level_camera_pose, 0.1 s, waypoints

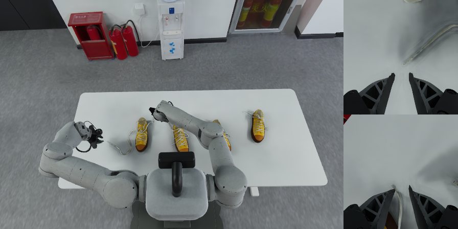R -126 1224 664, -22 91 34, 80 37 -47, 29. L -479 1219 500, 22 95 20, 30 13 -94, 29. Camera 1268, -2 87 49, 100 2 0
R469806416478591534580537453029 L380805375522595520530513406029

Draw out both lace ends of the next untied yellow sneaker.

R468806416478591534580537453030 L381805375522595520531513406030
